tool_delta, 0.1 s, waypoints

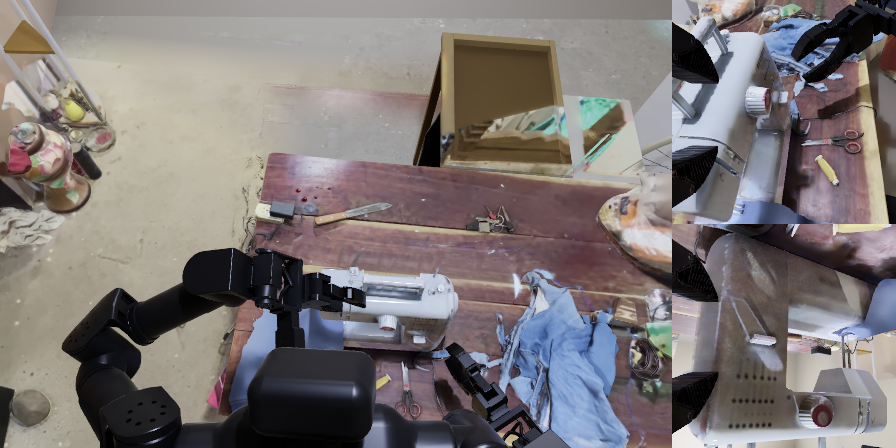R 273 1152 246, -47 28 84, -14 -96 24, 62. L 34 1007 323, 63 77 6, -78 63 5, 57. Camera 1315, 0 89 45, 100 0 0

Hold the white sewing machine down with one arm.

R508497502503501500502 L492503495501500500501
